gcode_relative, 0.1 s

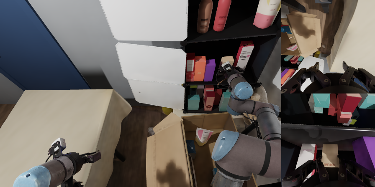R 924 -433 392, 92 -8 -38, 8 100 0, 54. L 377 316 590, 51 1 -86, -3 100 -1, 88. Camera 160 -42 1254, 59 15 -79, -1 -98 -20

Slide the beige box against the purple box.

T1 G91 G1 X-13.2 Y11.8 Z-0.1 A0.0 B0.1 C-0.8 S40.9
